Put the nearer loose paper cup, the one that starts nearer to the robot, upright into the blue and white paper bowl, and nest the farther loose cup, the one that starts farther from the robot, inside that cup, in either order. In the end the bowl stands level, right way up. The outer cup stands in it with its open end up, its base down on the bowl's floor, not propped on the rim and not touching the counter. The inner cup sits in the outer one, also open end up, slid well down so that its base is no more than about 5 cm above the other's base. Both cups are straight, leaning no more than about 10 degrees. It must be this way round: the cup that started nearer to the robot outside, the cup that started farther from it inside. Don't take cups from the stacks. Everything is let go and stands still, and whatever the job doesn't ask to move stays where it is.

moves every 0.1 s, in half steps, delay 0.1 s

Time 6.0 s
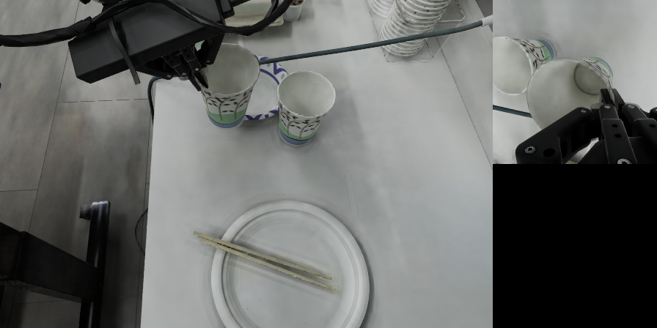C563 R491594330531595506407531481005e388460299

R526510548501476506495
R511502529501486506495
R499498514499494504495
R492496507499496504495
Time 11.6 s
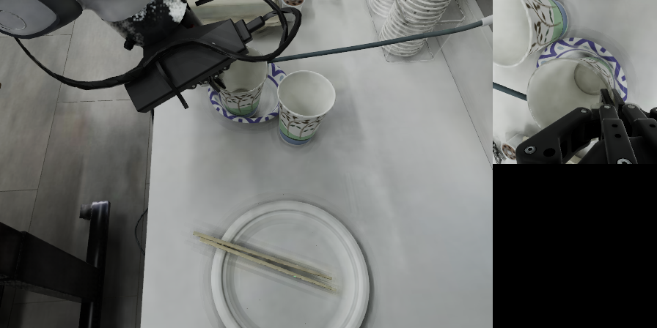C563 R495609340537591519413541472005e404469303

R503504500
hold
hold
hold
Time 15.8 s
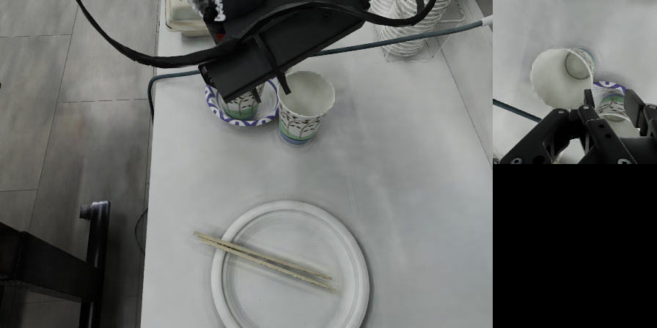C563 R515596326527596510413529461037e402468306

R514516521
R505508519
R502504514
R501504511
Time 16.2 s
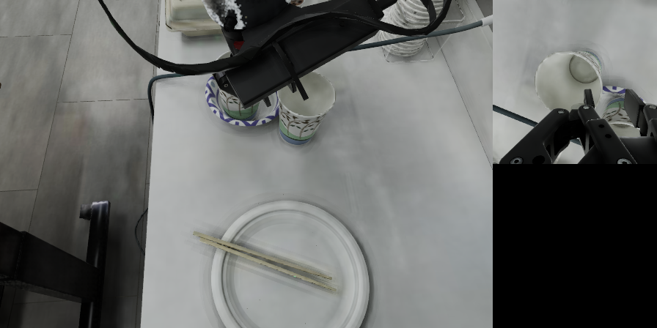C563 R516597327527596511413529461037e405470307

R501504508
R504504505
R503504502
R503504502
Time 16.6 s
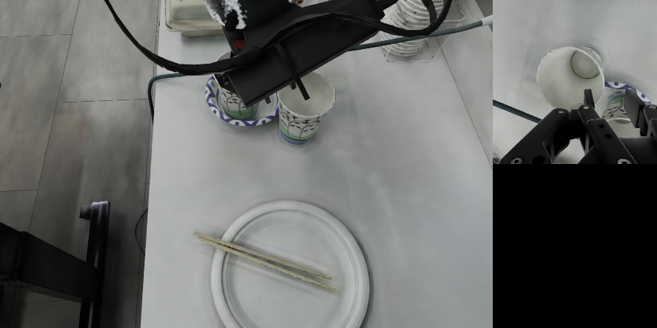C563 R516597328526596512413529461037e405470306

R502504501
hold
hold
hold
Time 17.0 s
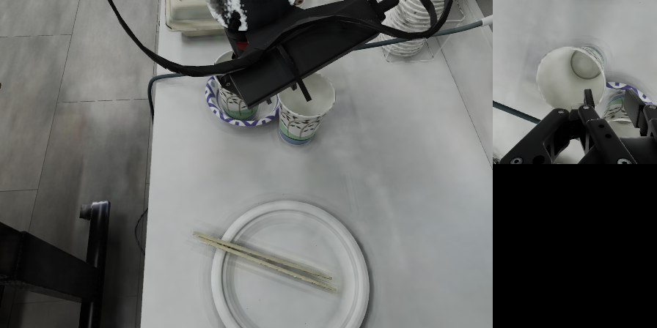C563 R516598328526596513413529460037e406471307

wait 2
R506520502
R514540505
R522560507
R531574509
R537570508
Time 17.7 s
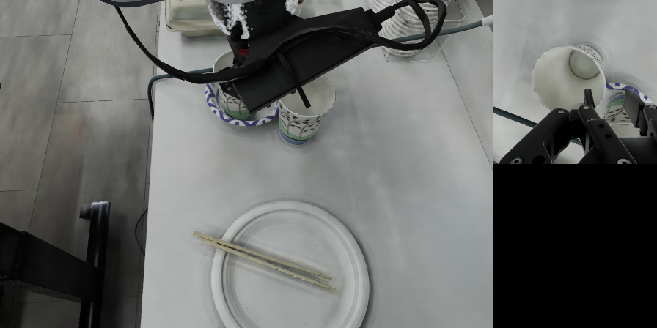C563 R517602329525596513412528461037e408473307

R538562509
R532542507498500496463
R524524506498500496463
R516508502499500494464
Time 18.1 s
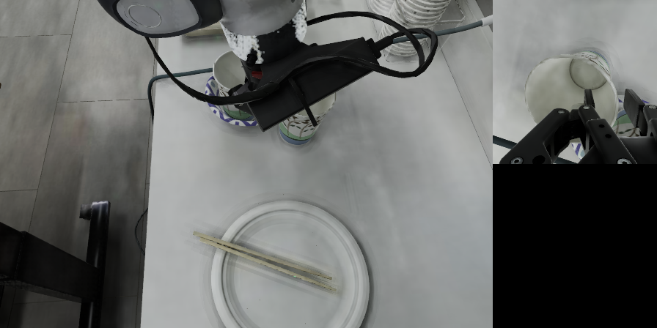C563 R520611330524596512412527460028e415478309

R510500500499500494480
R506496499499500494495
R503496500500500497495
R503496500500500497495
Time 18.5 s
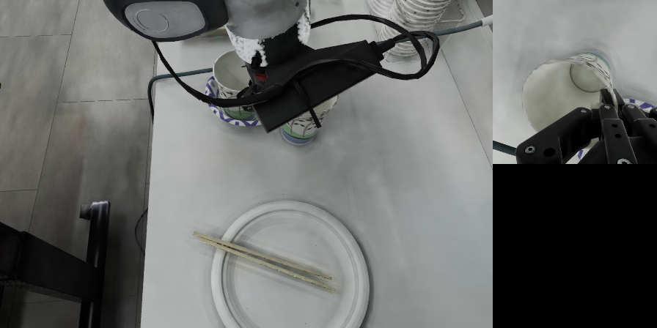C563 R521612331525596512412528460005e416480310

R503496500
R508482496
R511470493
R513438490
R514406485
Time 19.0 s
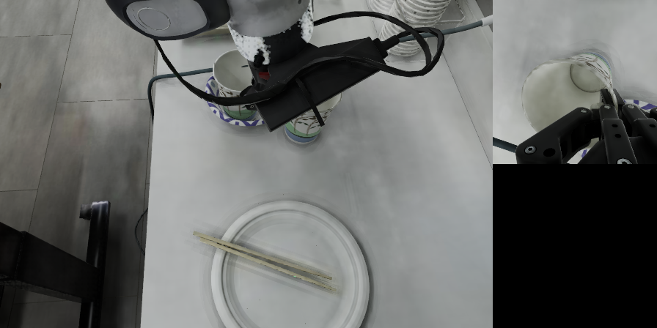C563 R524610331527596513413530461005e415478309

R503364487
R491330488
R468312496
R448308502496504505495
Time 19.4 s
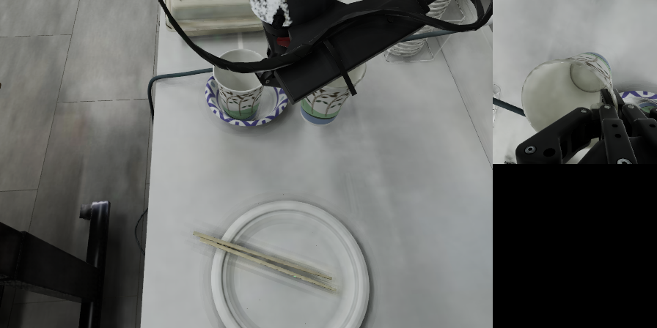C563 R527594330528595514414531460005e410474307

R396370523496504505495
R351434539495504504495
R330494543494504505495
R327524541494502505495
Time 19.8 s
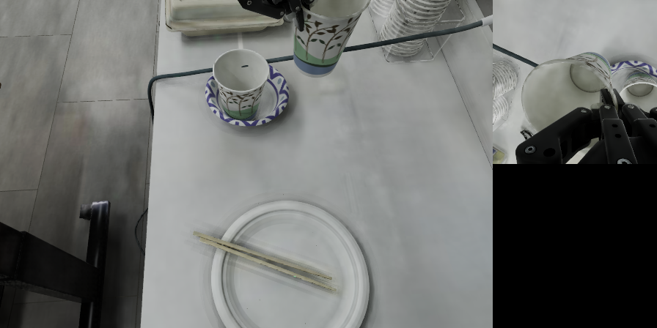C563 R518573335527595514414531460005e395464303

R362524528
R395516515
R434504500
R462498493
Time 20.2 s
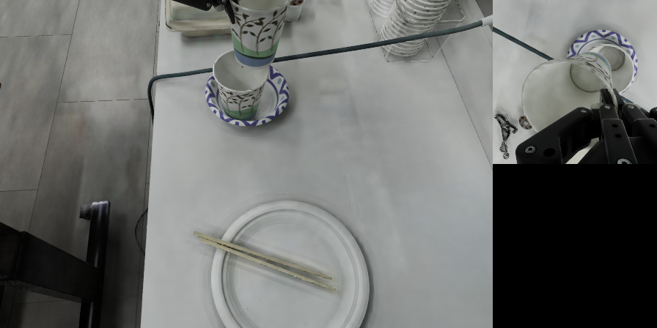C563 R499577342525596513413528459005e385460301

R479494491
R485494493
R485496493
R485496493
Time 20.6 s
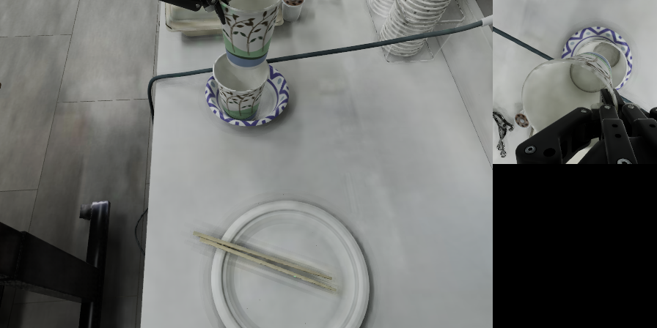C563 R497577341525596513413528459005e383459301

R486496495
R488494496
R492496497
R498496496
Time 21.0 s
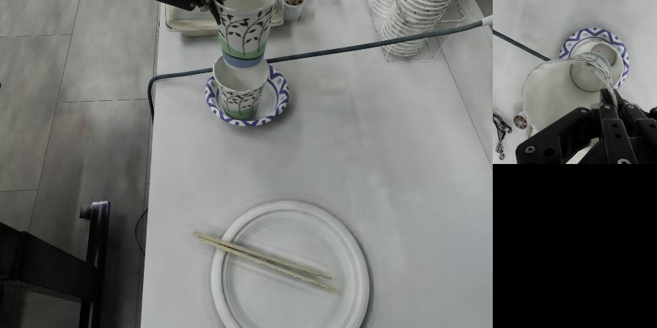C563 R496576341526596512413528460005e382459300

hold
hold
R504504501
R503504502
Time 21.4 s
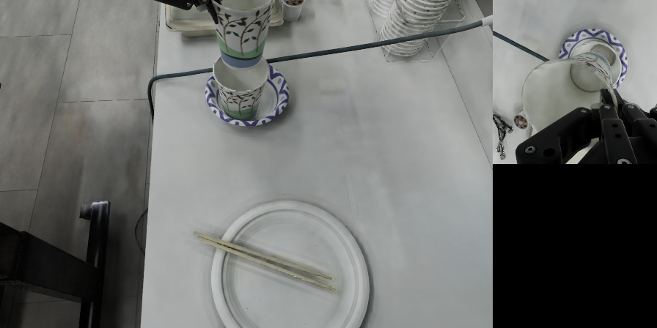C563 R495576340526596512413529460005e381459299

R503504502
R503504502
R504504501
R504504501
R504504501
R504504501
R504504501
R504502501
R504500501
R504498501
R504498501
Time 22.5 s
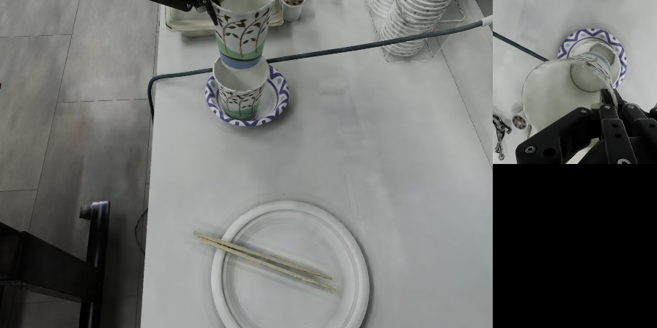C563 R495576340526596512413528460005e381459300

R504498501
hold
hold
hold
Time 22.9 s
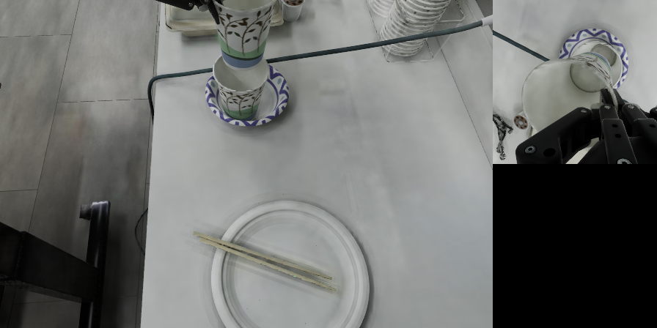C563 R496576341526596512413529460005e382459300

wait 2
R500518500503500502495
R503538502505500506495
R503562502505500506495
R506580505506500505495
R508592503
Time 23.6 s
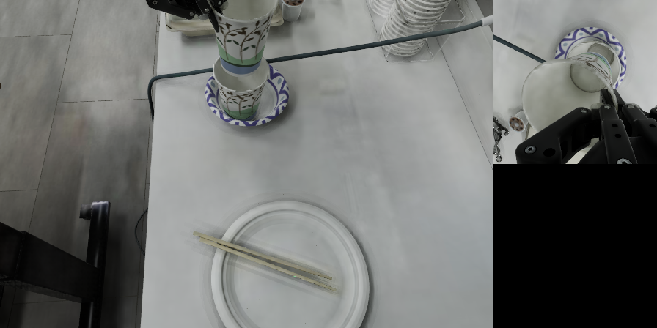C563 R496582341524596513412527461005e386460302

R505598504
R502588504
R499576504
R498558503
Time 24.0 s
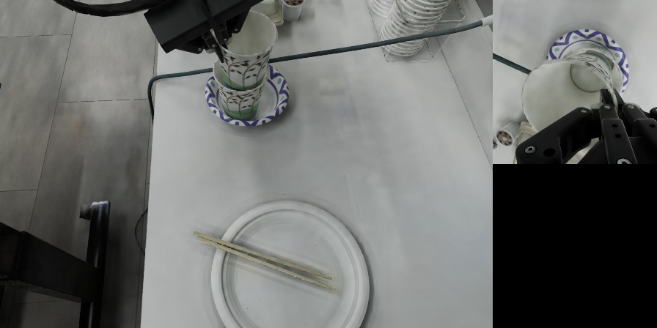C563 R496595341523596513412526461005e393463306

R499544502
R499524502
R500510503
R500498503504500501532
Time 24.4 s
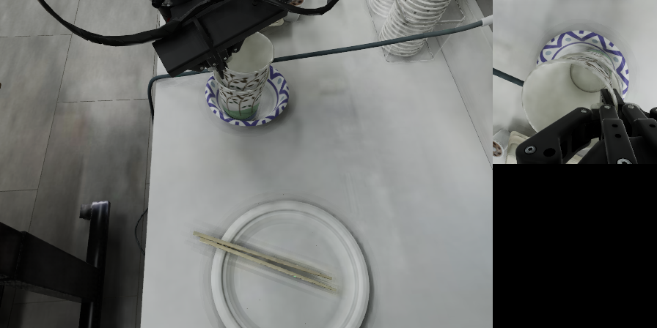C563 R496602341523597513412526461005e398466308

R499490502504500501532
R498490503504500501532
R494492501504500501520
R490482500504500501506
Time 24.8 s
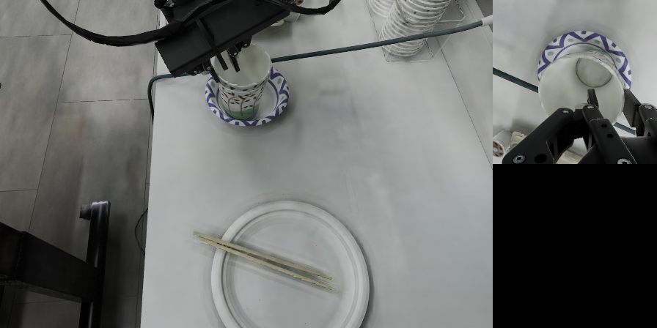C563 R497602341523596513412527461034e398466308

R487470497
R479440491
R470412487
R461390482503500502533
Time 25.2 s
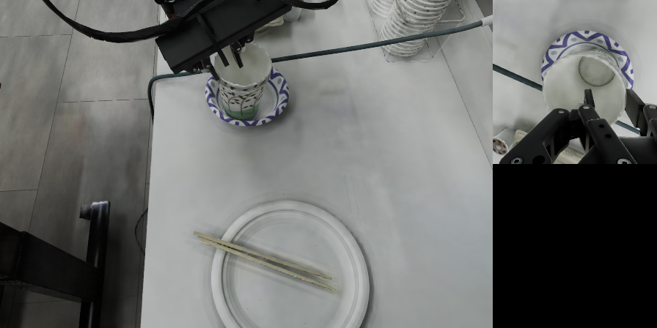C563 R498600341524596513412527461037e396465307

R451376475502500504533
R447392474500502503540
R447412474500502503538
R453448479500502503524
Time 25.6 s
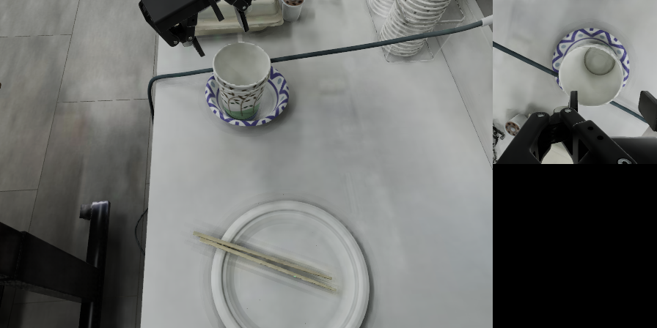C563 R496584340524596514412528461070e387461302

R462476483500502503511
R471492485
R475500486
R477498487
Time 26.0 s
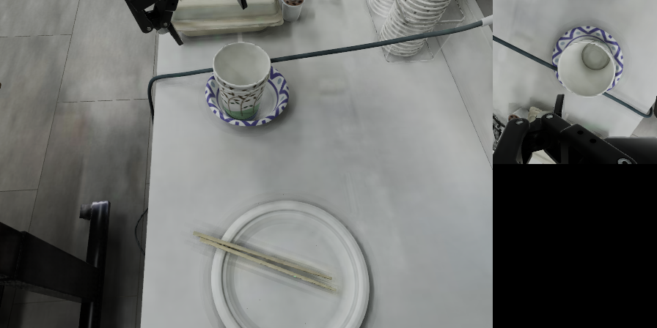C563 R493580339524596515413528461088e382459300

R479498488
R480494490
R485492493
R488490496
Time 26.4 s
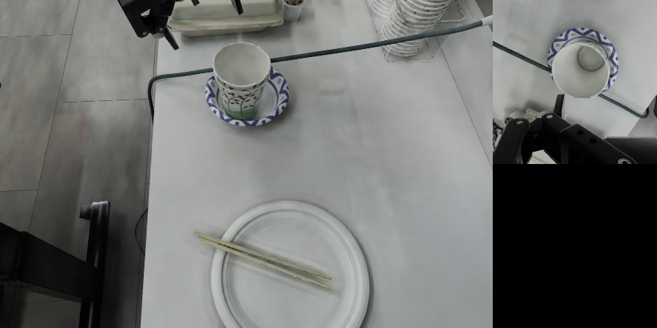C563 R492580338524596514412527461088e381459299

R493492499
R496498502
hold
R502504504
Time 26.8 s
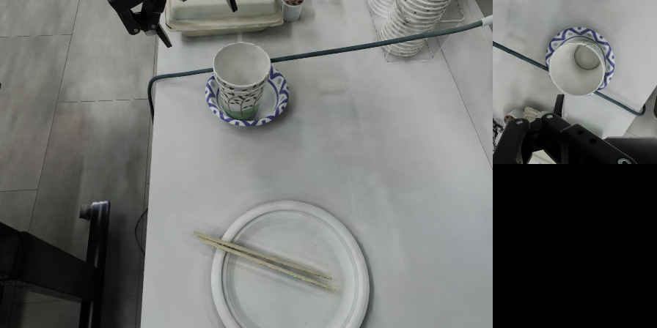C563 R490579337523596514412527462088e379458298

R505504504
R505504504
R506504502
R507504501
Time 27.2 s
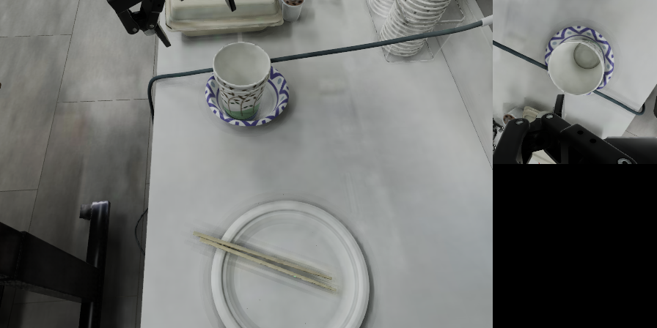C563 R490579338523596514412527461088e379458298

R507504501
R507504501
R506504502
R506504502
R506502502
R506500502
R506500502
R504500501
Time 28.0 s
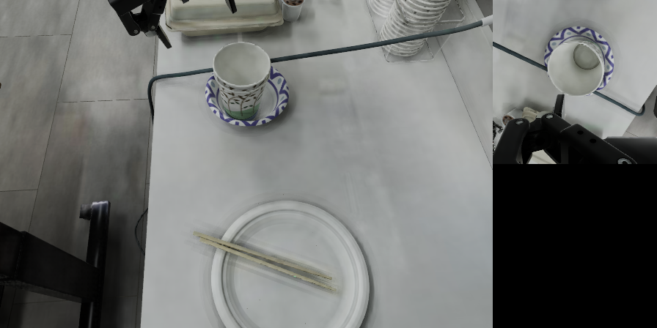C563 R490579338523596514412527461088e379458298

hold
hold
hold
hold
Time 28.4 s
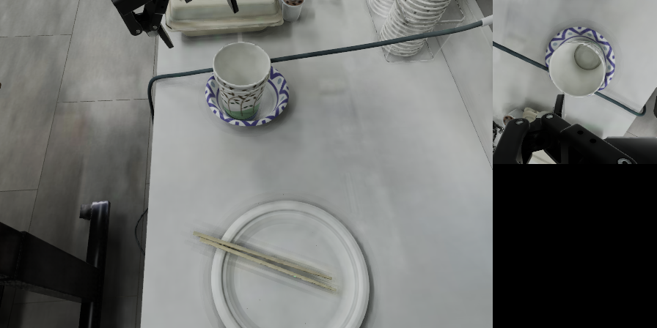C563 R491580338523596514412527461088e380458299

hold
hold
hold
hold
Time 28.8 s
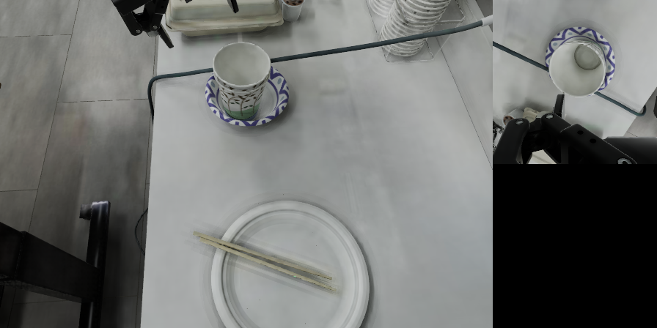C563 R491580338523596514412527461088e380458299

hold
hold
hold
hold
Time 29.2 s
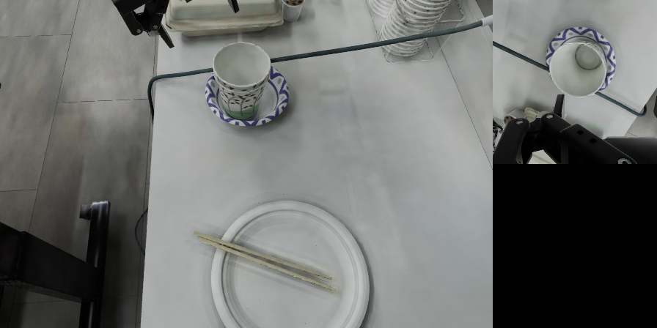C563 R491579338523596514412527461088e380458299

hold
hold
hold
hold
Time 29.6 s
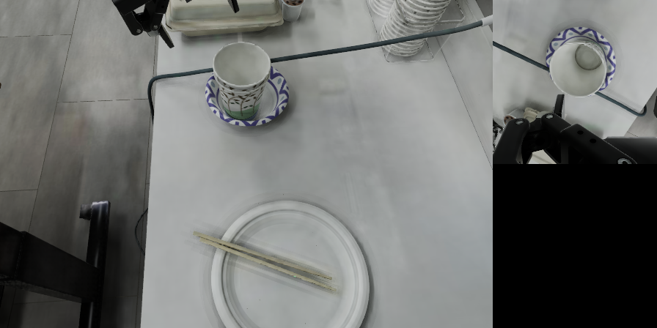C563 R491579338523596514412527461088e380458299

done
